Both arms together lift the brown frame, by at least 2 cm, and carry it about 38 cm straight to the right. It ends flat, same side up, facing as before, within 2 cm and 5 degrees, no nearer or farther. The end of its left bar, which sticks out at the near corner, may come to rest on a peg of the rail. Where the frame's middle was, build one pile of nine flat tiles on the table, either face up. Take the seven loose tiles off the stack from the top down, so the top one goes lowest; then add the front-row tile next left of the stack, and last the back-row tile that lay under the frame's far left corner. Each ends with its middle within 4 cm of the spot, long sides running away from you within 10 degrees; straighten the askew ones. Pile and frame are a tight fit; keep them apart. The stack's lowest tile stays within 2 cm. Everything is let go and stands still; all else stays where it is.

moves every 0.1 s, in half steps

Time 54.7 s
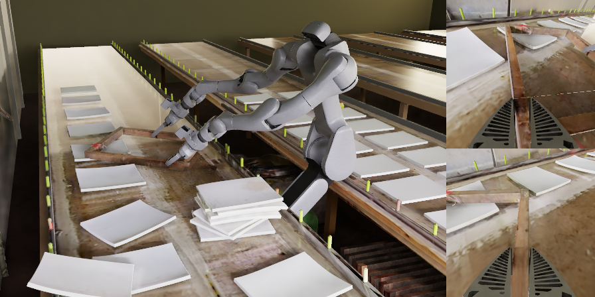C520 R403711883430570514522503597035e530633826 L434712780435564541542485590030e540618687

L499496502
L499496502
L499498502
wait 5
R499502502501500498531 L499498502500500500514
R500502500501500498531 L499498502500500500513
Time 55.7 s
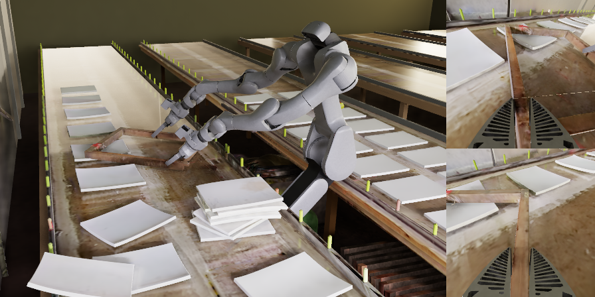C520 R404712884431571514522503597049e530633826 L434711781435564541542485589034e540618686

R501502498500500500528 L500500500500500500512
R499502497498500499506 L499504496
R503492497 L507494492
R502478494 L515486488
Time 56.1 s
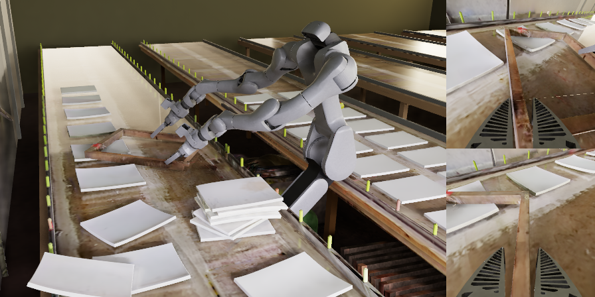C520 R403710883430571514523503597065e531633826 L434709781434563542542485589041e539619684

R510452497 L520464484
R515432499 L523446483
R527430484506492502473 L519426483501496496460
R533432471509486505473 L515416486504492495460
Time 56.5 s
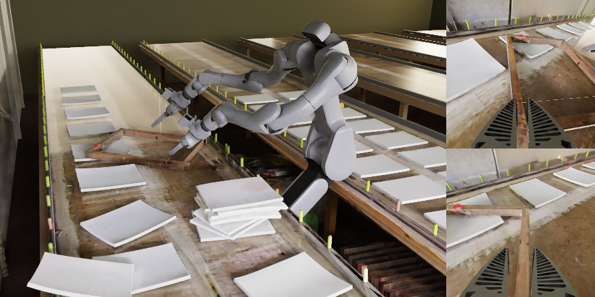C520 R405694882428568513520502598042e540633832 L437695778434563541540483590010e539620674

R551450444516476510489 L513414488511484493480
R563460423521470514500 L513420488517476493500
R572474409522466516500 L531448460518476491500e538556465
R573480407522466516500 L548466434519478490500
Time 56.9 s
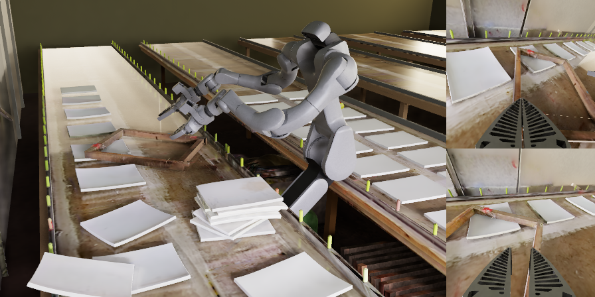C520 R413682870419558508503491599037e561638837 L438679774430561537526473593000e542624669

R575494401520468515500 L567498405515480488500
R575498401520470515500 L573510388514480490500
R577504400518470515500 L573518375513480492500e607576425
R576508399516472516500 L576520374513480492500e617568431
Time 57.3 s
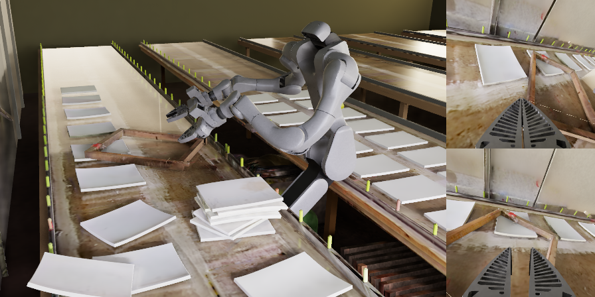C520 R428678848410544497483472594037e588638837 L451675748427560533509460591000e561639651

R574516397516472514500 L582526380512482489500
R574514399516472514500 L581522382512482489500
R574512399516472514500 L578520379512480491500
R574510399516472516500 L578520379512482491500e627510441
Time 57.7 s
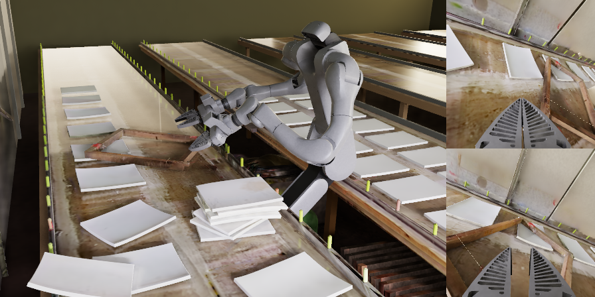C520 R440679830408536485470459586037e604635834 L463676727425560529496453588000e581644639

R573508401516472516500e562486475 L580520380512482489500e630498444
R572508402516474516500e553486476 L584524392515484488500
R571508400516474516500 L583520391514484490500
R570504402516472516500 L581520389514482490500
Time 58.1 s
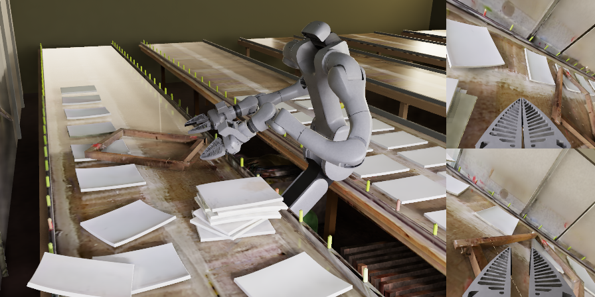C520 R456679807408525469460442571037e615631830 L478676697423560524481443580000e609639626

R570504402516472514500 L583524389514482490500
R569510406516474514500 L584526392512484489500
R570508404516474516500 L588528395513484488500
R570506404516474516500 L587528397515484486500
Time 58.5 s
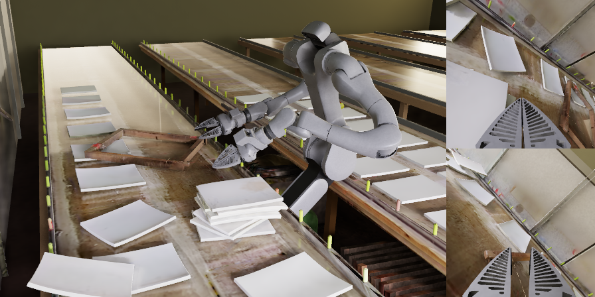C520 R468678790412520456456429556037e620629828 L489675674422560519470438573000e631625619

R569508406518474515500 L588532399517484487500
R568506403518474515500 L591536398517484487500
R569502401516472516500 L590534400517482487500
R569502401516472516500 L584530398517482487500
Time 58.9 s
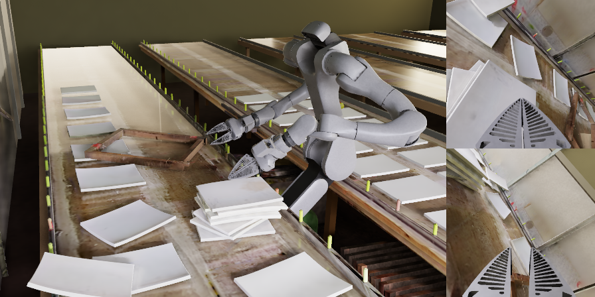C520 R483679768421516441457416534037e623627827 L505676647423562514457433560000e654613625

R569504401516474516500 L579524396519482490500
R569502401516474516500 L576520393518480491500
R568500403516474514500 L565526412518480491500
R568500403516472514500 L552530431518480491500
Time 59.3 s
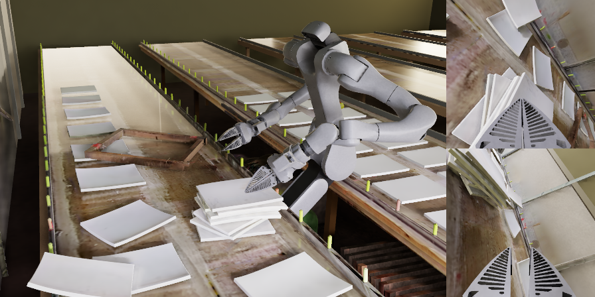C520 R497679748432516429463408515037e625626826 L517679626425565510446430546000e663610631

R565502404517474517500 L529542466517480493500
R566504402517474517500 L513556492517480493500e502512507
R563510405517474517500 L501554509512486496500e497514503
R562516407517474517500 L497550516505494498500
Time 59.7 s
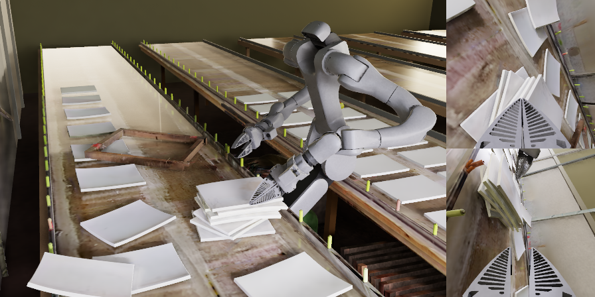C520 R512681728445518419474404496037e626626825 L520690625426567508439428533000e664613632

R557526410516476516500 L488528534
R554538411516476516500 L483508549
R544542422516478516500 L481500561
R538546435514482514500 L479500567
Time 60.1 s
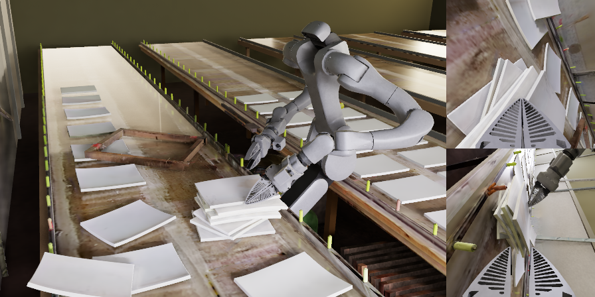C520 R524688710457522412487402482037e624630823 L516692635426567508438428532000e663616634

R523536457510488508500 L482498551
R511526474507494505500 L488498534
R505518487 L499494510
R499510497 L505490493
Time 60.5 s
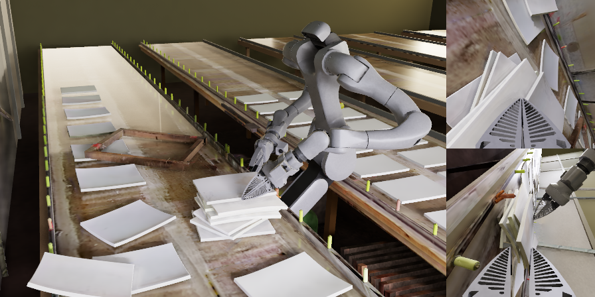C520 R527691706460523411491403479037e622632822 L514691640425566507439428533000e662619634

R498508499 L508492488
R498508499 L510494489
R498508499 L508498496
R498508499 L507504505
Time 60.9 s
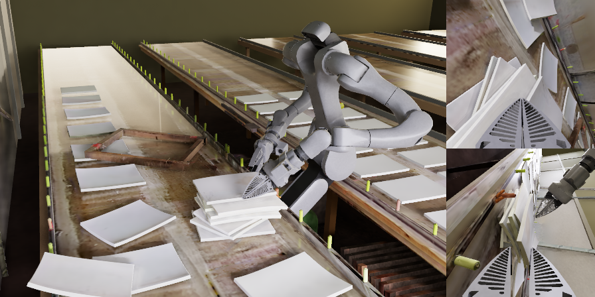C520 R527691706460524411491403478037e622632822 L515689637425566507439428533000e662617634

R500506500 L506506506
R500504500 L504504506
L504504506
L504504506
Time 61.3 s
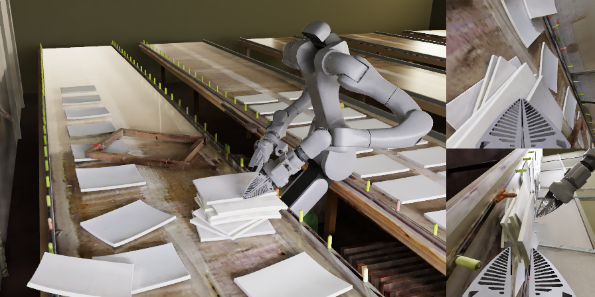C520 R527692705460524412491403478037e622632822 L515689637426566507439428532000e662617634

L503504503
hold
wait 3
R496500488
R493502476500502500500
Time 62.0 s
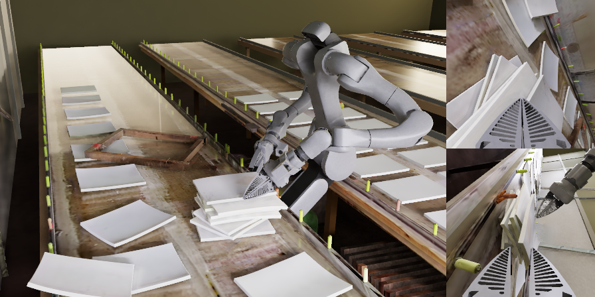C520 R527692705461524411491403477037e622633822 L515690638426567508439428532000e662617634

R483498464
R473496455
R474494459
R477494469
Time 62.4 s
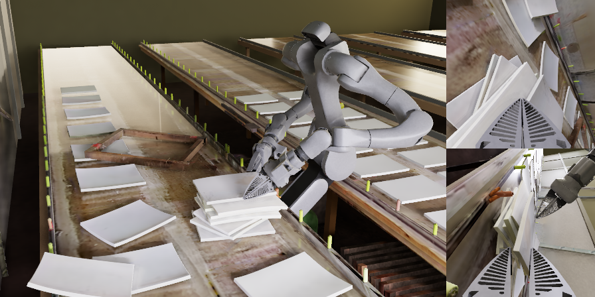C520 R524693697460525412491403477037e620637817 L515690638426567508439428532000e662617634

R484494484498504499463 L507496492
R491492495498502499463 L513492481
R496492499500502500481 L527484459
R498492499500500500482 L539478442
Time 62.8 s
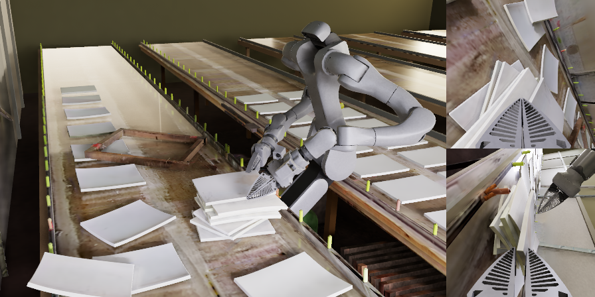C520 R522692695459524412490403478019e620638815 L519687631426567507439428532000e665614634

R497484501496500501482 L547480438
R497474503493500502490 L547482438
R492454512490500505490 L534488457
R490438518487500506484 L522492474
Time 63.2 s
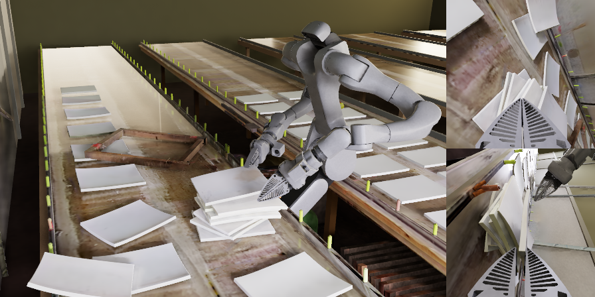C520 R520685696458519411493402483015e619638817 L527683620426567508438428532000e669608635

R473452539490502505485 L508494488
R457464557493502502486 L501498496
R441480579498502499486
R430492592502502501490 L497496501
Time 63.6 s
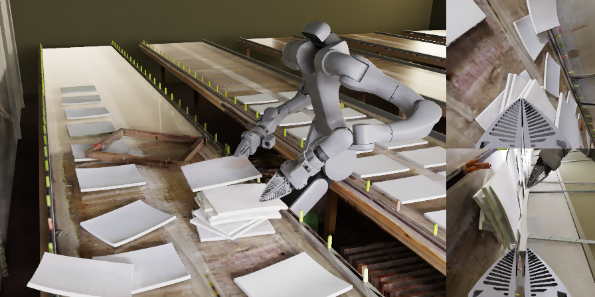C520 R509679710455516412493401486014e614637823 L528683619426567508438428532000e669607635

R426498597503502499490
R424496596503502499490
R421496597503502499490
R419498597503502499490
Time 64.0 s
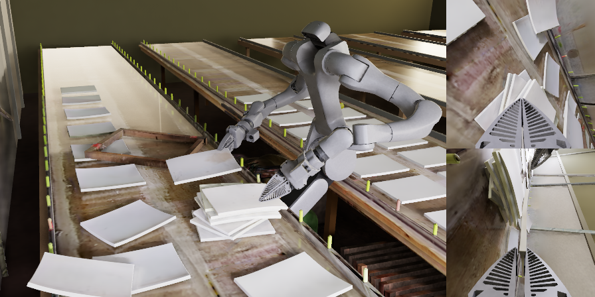C520 R492680731452519414491402483014e604637832 L528683619426567508438428532000e669607635

R419508597503502499490
R419514597503502499490
R420526595503502499490
R420532590503502499490
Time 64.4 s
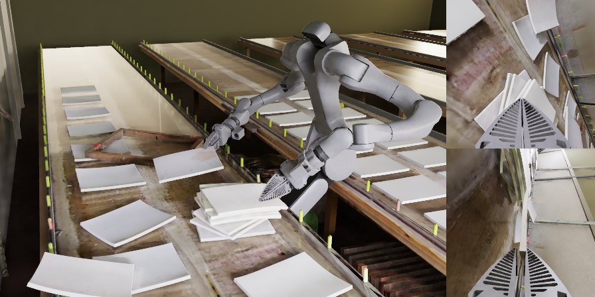C520 R475686751451522416489403481014e591637838 L528683619426567508438428532000e669607635

R429528577
R442522562502500501490
R463514540
R475504523
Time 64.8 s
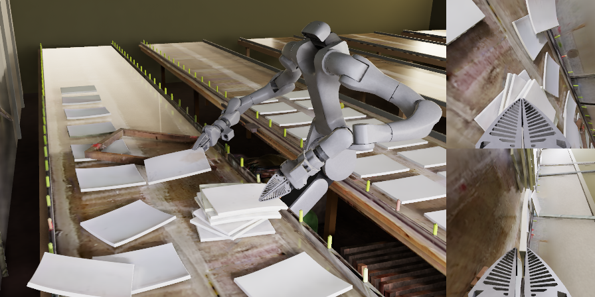C520 R465692763450524417488403478014e579638839 L528683619426567508438428532000e669607635

R492498506
R498494499
R504492495
R504492495
R504492495
R504492495
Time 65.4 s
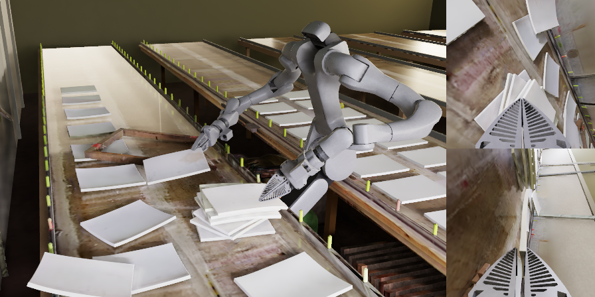C520 R464692764450524417489403479014e578638839 L528683619426567508438428532000e669607635

R503494497
R501496498
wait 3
R501512503501502498490
R502524505
